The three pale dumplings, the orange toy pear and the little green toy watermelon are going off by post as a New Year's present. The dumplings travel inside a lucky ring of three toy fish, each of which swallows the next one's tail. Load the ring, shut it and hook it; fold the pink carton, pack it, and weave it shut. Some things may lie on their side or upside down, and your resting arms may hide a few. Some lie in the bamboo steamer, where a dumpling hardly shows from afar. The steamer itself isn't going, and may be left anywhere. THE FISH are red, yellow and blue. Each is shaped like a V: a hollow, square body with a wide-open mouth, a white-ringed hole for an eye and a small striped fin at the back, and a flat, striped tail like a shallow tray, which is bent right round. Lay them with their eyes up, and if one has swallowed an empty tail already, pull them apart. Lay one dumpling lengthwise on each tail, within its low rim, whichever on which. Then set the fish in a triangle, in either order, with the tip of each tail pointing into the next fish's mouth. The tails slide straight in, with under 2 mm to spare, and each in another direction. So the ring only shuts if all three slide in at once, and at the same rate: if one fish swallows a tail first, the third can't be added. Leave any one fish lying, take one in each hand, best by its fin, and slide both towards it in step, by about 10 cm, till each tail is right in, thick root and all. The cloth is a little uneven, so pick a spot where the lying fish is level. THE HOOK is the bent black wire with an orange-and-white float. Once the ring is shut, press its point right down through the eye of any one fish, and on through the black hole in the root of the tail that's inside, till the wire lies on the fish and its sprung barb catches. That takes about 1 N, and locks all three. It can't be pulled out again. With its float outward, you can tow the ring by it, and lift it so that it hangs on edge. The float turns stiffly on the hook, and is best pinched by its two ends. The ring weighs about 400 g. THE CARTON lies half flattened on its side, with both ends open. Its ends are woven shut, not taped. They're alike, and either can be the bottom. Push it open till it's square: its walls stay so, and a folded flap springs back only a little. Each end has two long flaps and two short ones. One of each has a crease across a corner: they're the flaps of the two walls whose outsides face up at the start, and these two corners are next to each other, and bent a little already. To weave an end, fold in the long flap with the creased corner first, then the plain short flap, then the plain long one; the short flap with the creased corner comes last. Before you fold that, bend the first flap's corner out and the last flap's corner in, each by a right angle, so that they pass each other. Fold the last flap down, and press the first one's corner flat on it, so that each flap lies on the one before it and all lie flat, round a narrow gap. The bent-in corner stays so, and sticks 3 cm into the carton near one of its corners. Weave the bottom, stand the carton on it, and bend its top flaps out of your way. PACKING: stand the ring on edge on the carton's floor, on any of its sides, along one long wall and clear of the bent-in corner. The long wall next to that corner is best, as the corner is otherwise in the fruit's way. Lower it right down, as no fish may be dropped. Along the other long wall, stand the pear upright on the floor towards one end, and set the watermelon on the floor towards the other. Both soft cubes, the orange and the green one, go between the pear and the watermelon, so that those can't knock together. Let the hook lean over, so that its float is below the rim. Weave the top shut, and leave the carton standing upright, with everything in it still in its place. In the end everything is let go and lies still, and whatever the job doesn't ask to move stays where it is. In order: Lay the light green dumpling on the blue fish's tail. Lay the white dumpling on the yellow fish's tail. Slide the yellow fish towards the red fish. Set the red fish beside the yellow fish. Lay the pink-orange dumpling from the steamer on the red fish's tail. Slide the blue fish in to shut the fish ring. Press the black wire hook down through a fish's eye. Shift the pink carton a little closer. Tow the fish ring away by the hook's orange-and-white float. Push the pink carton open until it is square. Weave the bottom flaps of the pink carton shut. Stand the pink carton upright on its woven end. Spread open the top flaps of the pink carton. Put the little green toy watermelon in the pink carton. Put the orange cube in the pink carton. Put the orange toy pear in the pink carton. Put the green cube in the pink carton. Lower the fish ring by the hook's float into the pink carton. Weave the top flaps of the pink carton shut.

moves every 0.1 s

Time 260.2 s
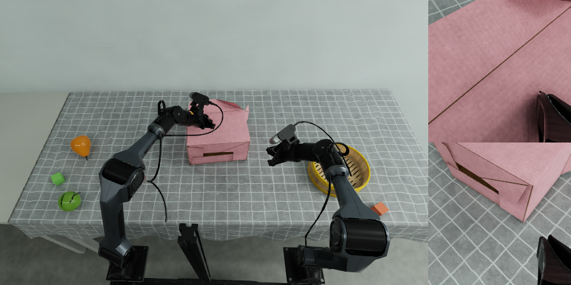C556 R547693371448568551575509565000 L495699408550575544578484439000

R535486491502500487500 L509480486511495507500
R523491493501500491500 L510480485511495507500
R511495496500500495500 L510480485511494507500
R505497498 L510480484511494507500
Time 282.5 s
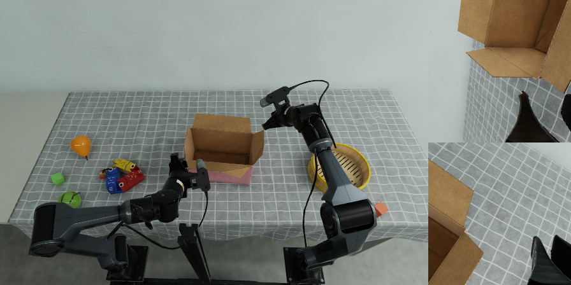C556 R554672393494574567590475536020 L471684352501558582516581443033

R544503492500513502540 L466502506495490492500
R535502495500511502529 L474502505496492494500
R535503494501511502515 L475502504496492493500
R537505491500512502506 L473502504496491493500
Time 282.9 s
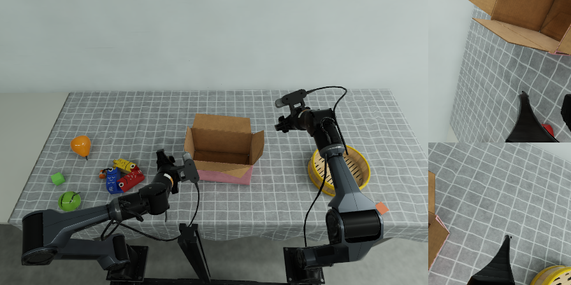C556 R566672389501574567595477524058 L462684355496561579528577442033

R542506488500513502500 L469502504496489492500
R533505492500510502500 L476502502497491493500
R533505491501510502500 L476503502498491493540
R535507489501511503500 L474503502498490493540
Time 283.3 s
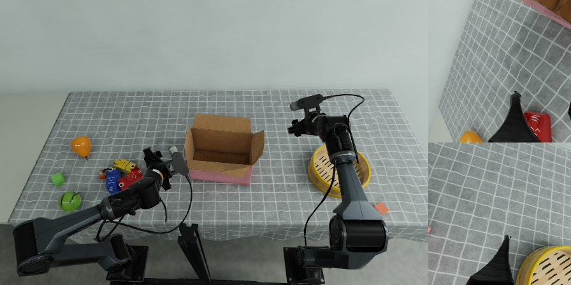C556 R578674385508574567597479512059 L453684356491564576540573444056

R540508486500513503500 L470503502498489492540
R532507489500510503500 L477502501498491493531
R531508489500511502500 L478502501498491494518
R533510486501511503500 L476503501498490494506
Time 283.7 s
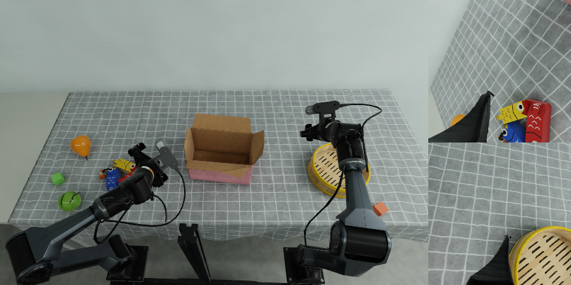C556 R589676379514575565598482499059 L444684358485566574552569449096

R538511484501513503500 L472503501498489493500
R531509488501510502500 L478502500499491494500
R530509487500510502500 L479503499499491494500
R532511485500511502500 L477503499500490493500
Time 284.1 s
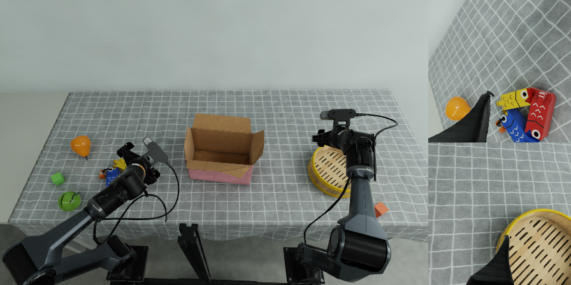C556 R599679374520576562598486486059 L435685358480568570562565455096

R537513481500513502500 L473504499500488493500
R529511486500510502500 L480503499500491494500
R529512485500510502500 L481503498500491494500
R531514483500511502500 L478503498500490494500
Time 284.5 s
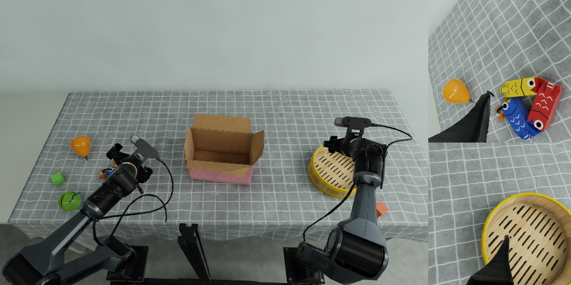C556 R609682367526577559596489473059 L427685358475570567570561463096

R535517479500513502500 L475504497500488494500
R528513484500510501500 L481503498500491495500
R527514484501510502500 L481503497500491495500
R529516481501511502500 L479503497500490494500
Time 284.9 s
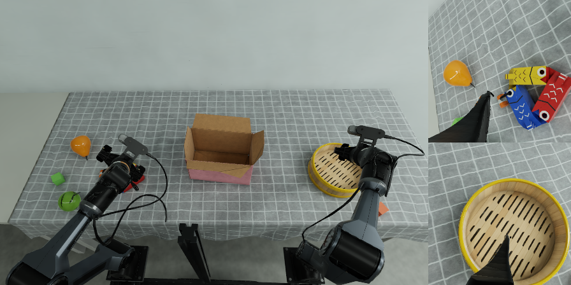C556 R618687360531578555592491461059 L419686358469571563577557473096

R532519478500513502500 L476504497501488493500
R525516483500510502500 L482503497501491494500
R525517482500511502500 L483503497502490495500
R526519479500512502500 L480503496501489495500
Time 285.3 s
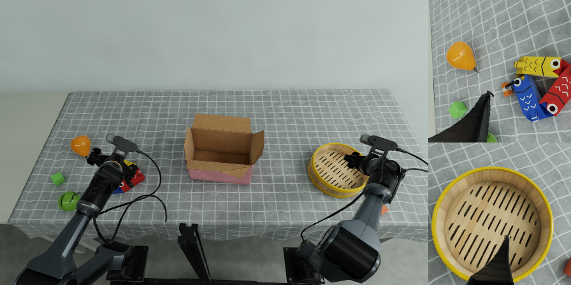C556 R626692353535579550586494449059 L412687357465573559583553483096

R530523475500514503500 L477504496502487494500
R523518482500511502500 L482504497501490494500
R521520481499511502500 L482505497502490494500
R522524479499513502500 L480506496501489494500
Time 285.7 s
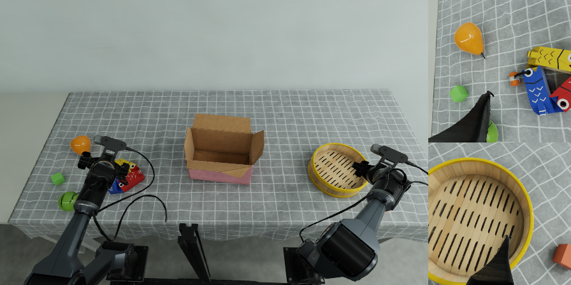C556 R633697346540580545578496438059 L404688355461574554587549496096

R526530474499516503500 L476507495501487494500
R525534472499517504500 L474508494501486493500
R524535471498518504500 L474509493502485493500
R521534473498517504500 L475509494502486493500
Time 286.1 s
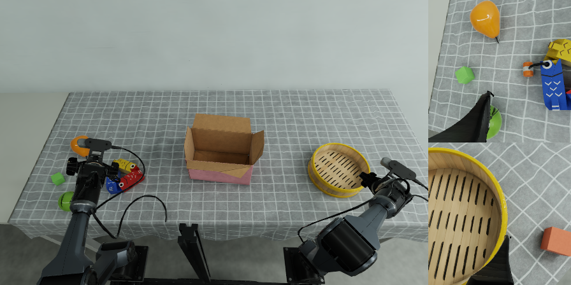C556 R639706337544582537565500424059 L395689352457576549589543512096

R517535473498517504500 L475510493502486493500
R515537472498517504500 L474512492502485492500
R512535474498516503500 L477512492502487493500
R508524483498510502500 L474514490503485492500
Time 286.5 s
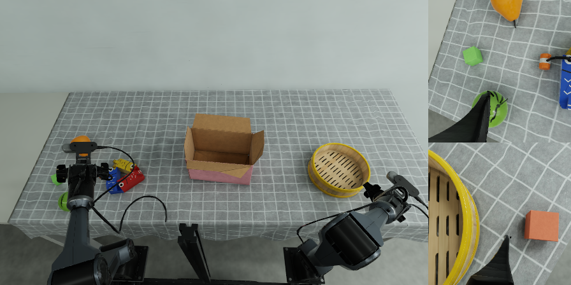C556 R643716329546584528550501413059 L386692349454579541589537528096

R505513492499505501500 L470515487503482491500
R503507497 L467518484504480490500
R502506498 L468520483505479489500
R502506498 L470522482506480489500
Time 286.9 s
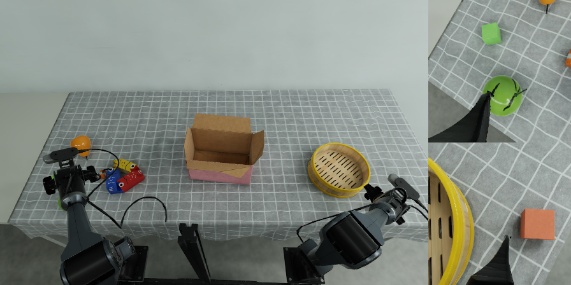C556 R643717328547584527548502412059 L375697343454582533582527550096

R502506498 L471524482507480489500
R502506498 L476526484507481489500
R502506498 L481525487507484490500
R502506498 L486522490506487491500
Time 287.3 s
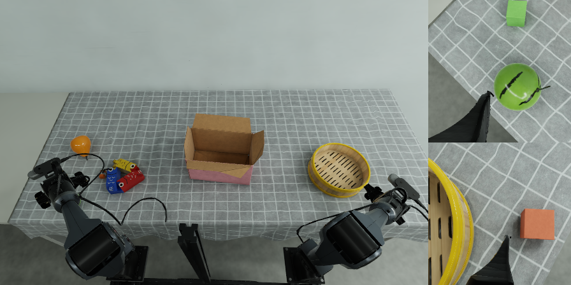C556 R643717328547584527547502412059 L367704337457586528572514568096

R502506498 L490519493505490492500
R501506498 L494518497504492493500
R501506498 L496516498504494494500
R501506498 L497514499503495495500
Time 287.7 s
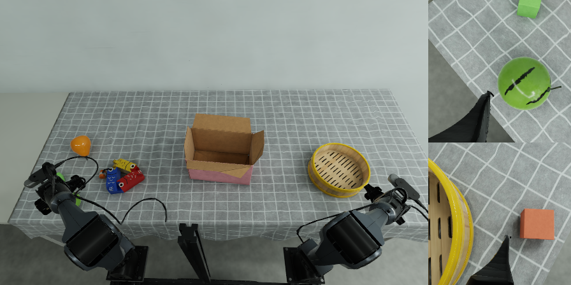C556 R643717328547584527547502412059 L365709336461588527566506574096

R501506498 L497512499503496496500
R501506498 L498511500503496497500
R501505499 L498511500503496497500
R501503499 L497512500503496496500
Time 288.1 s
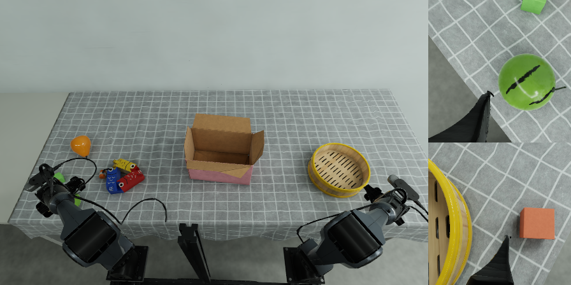C556 R643718328546585526547502412059 L365712335463589528564503577096

R501502499 L498509500502497497500
L499506500
L499503501
L499503501
L499503501
L499503501
L499503501
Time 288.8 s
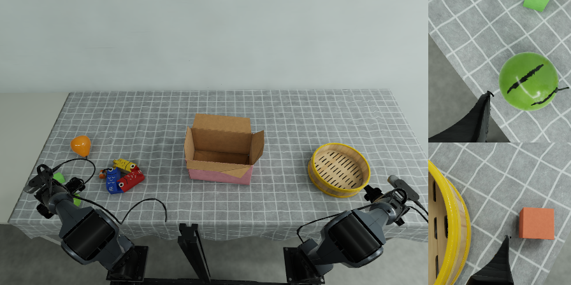C556 R644718328546585526547501412059 L364713335464589528562501578096

L499503501
L499502500
hold
hold
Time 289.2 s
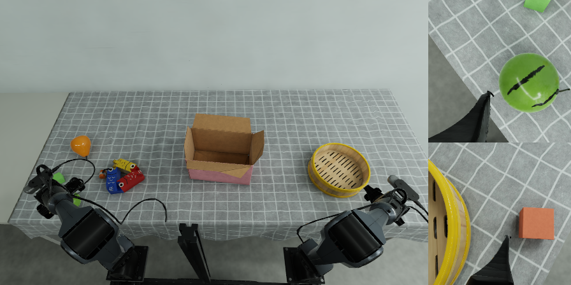C556 R644718328546585526547501412059 L364714335464589528562500578096

hold
hold
L498505502500495500500
L496509503500490500500
L495512504500485500500
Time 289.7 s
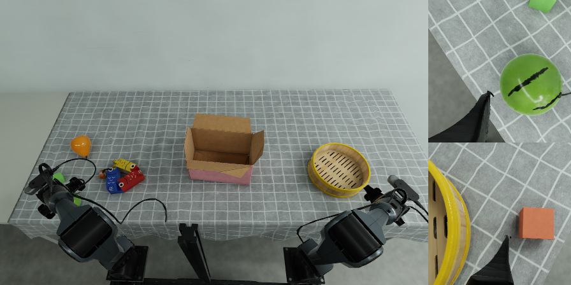C556 R644718328546585526547501412059 L363716336463589526557500582096

L494513504500484501500
L494513505500484501500
L493513505500484501500
L494514505500488501500
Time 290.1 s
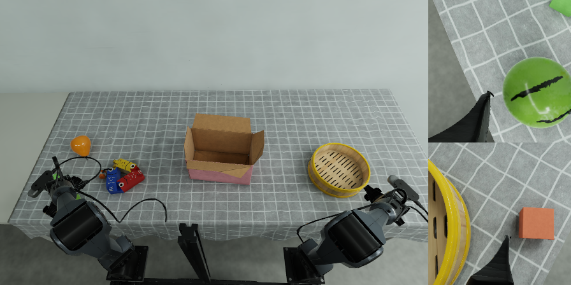C556 R644718328546585526547501412059 L362721337459589518541501591096

L494513504500492501500
L495511504501495501500
L496510503500497501500
L497508502
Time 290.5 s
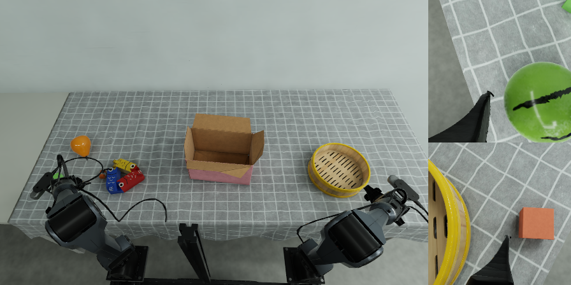C556 R644718328546585526547501412059 L360725337457589515535501594096

L498506502500499501500
L499506502
L499507502
L499507502
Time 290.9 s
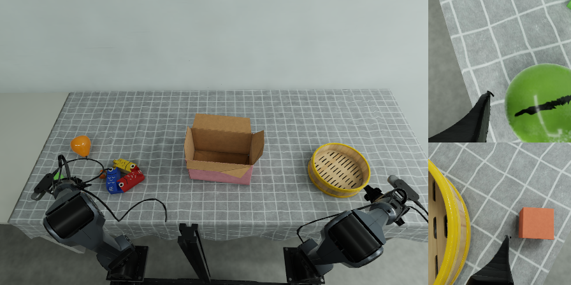C556 R644718328546585526547501412059 L359727338457589515534501594096

L499504502500500500466
L500501502500500500466
L500500501499500501479
L500499501499500501488
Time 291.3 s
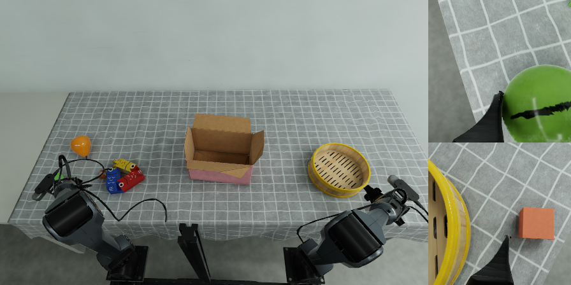C556 R644718328546585526547501412059 L359728338457589515534501594075

L500499501500500501488
L501499501500501500488
hold
hold
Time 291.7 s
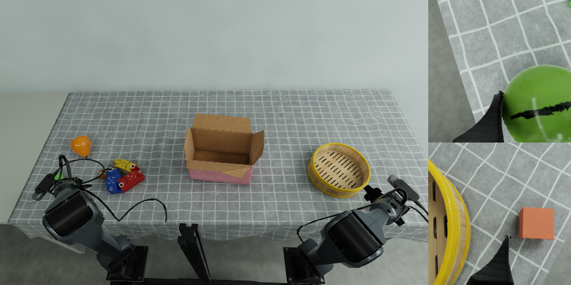C556 R644718328546585526547501412059 L359728338457589515534501594075

hold
hold
L505477504504501505490
L509454508508502510490
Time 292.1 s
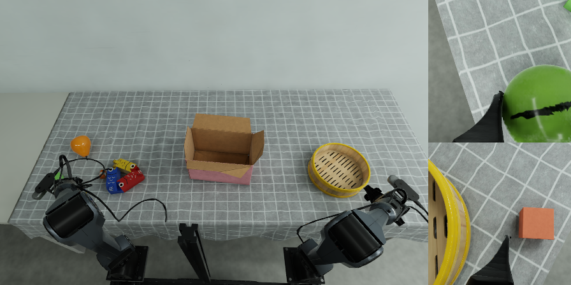C556 R644718328546585526547501412059 L360725339455587517536500593075

L519439514511505512490
L527436517512507512490
L535439520512510510490
L540442522513512509490
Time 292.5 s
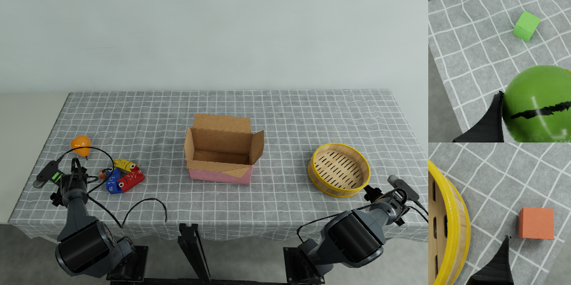C556 R644718328546585526547501412059 L369706345448578534546493589075

L544445524513515508490
L547447525513516507490
L549449525512518505490
L551451524512519504490
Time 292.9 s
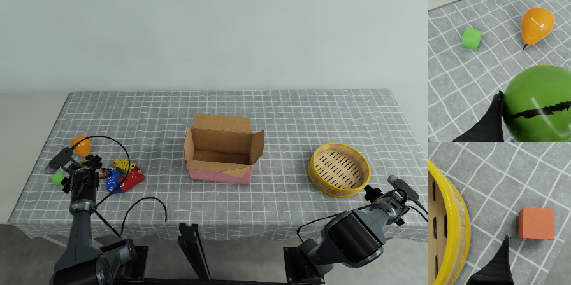C556 R644718328546585526547501412059 L386692353453570554563484576075

L546458520510517503490
L541465517508515501490
L536469515507513501490
L524475510505509501490
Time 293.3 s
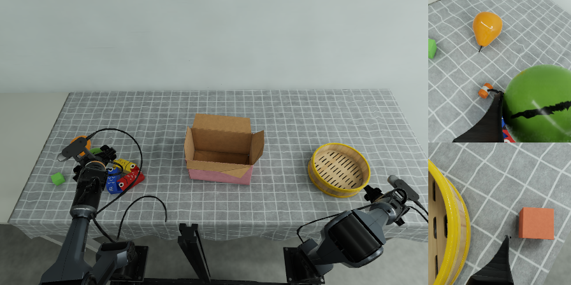C556 R644718328546585526547501412059 L400683359464565567576479561075

L525476510505509500490
L528475511504510500490
L535473513505512500490
L526478510504509500490
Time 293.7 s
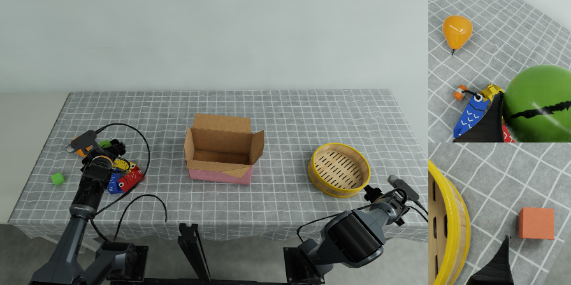C556 R644718328546585526547501412059 L410677363474563573583477550075

L527481510503508499490
L529481512502509499490
L535479514502511499490
L525483511501508500490
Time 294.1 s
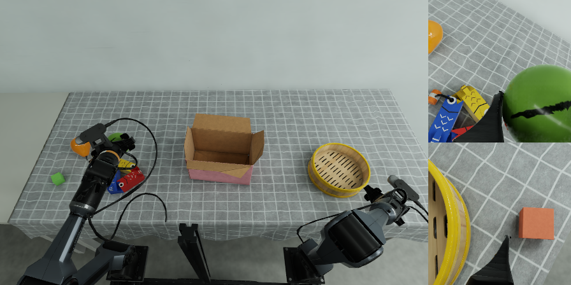C556 R644718328546585526547501412059 L420671366484561578588474539075

L527485511500507500490
L532486512500508499490
L538484514500510499490
L527487511500507500490
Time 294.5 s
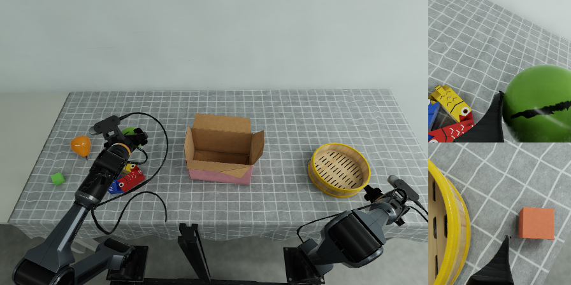C556 R644718328546585526547501412059 L432669370493563578592474530075

L527486510500506500490
L532487511500506499490
L538486513499508499490
L528488510500506500490
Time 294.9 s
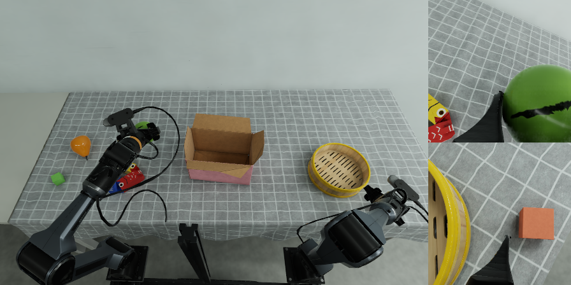C556 R644718328546585526547501412059 L443666373500564577594473522075

L528489510500505500490
L532490510499505500490
L539489512499506500490
L528491509499504500490
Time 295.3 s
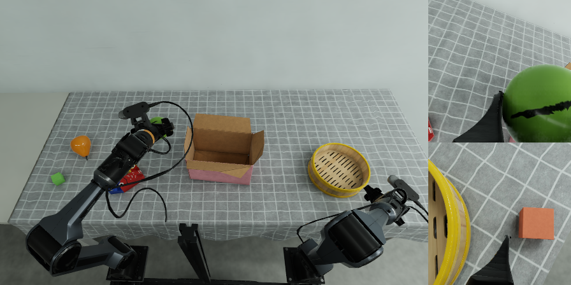C556 R644718328546585526547501412059 L454664376506565575595474515075

L529492509499504500490
L532493510499504500490
L539493511498505500490
L529494508499503500490
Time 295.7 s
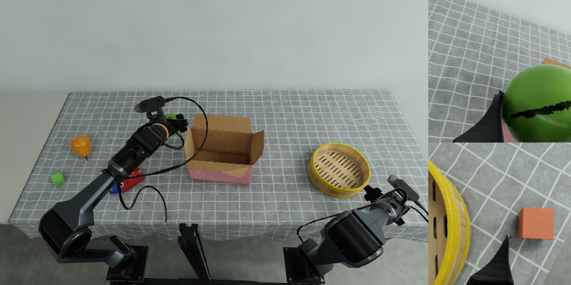C556 R644718328546585526547501412059 L466663379510567573596475510075

L530497508498502500490
L533499508498502501490
L540500509497503501490
L529500507
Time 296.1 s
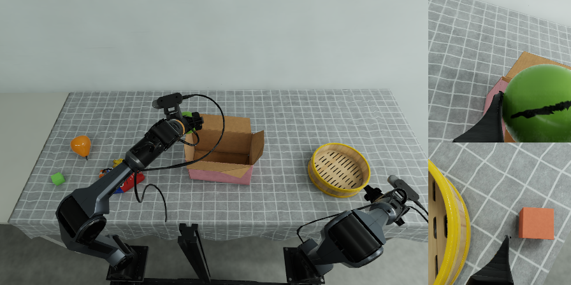C556 R644718328546585526547501412059 L478665382513570570597476506075

L528504506498501501490
L530508506497500502490
L534511506496500502490
L526508505497499502490
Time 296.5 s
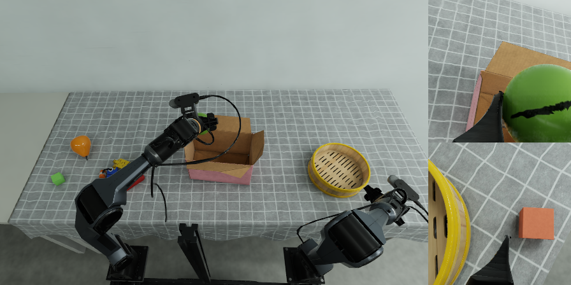C556 R644718328546585526547501412059 L488669383513574566598479505075

L517510503497498503490
L510511502497497504490
L507512502497497504490
L505511501497497504490
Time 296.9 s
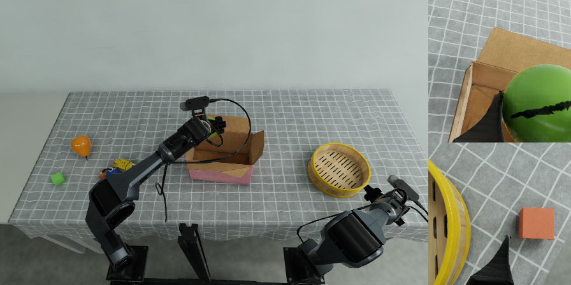C556 R644718328546585526547501412059 L493675383509578562598483507075

L503507501498498503490
L503504501499498502490
L503502501500498502490
L503502501500498502490
